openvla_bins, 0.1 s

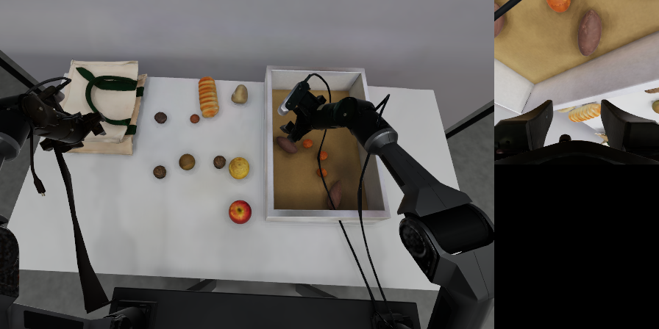R 123 -125 693, -40 -10 91, -60 78 -18, 58. L -404 -73 635, -9 6 99, -85 52 -11, 56. Camera 758, 0 -35 -94

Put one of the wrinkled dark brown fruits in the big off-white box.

107 133 129 125 129 124 157 128 128 128 128 128 128 146
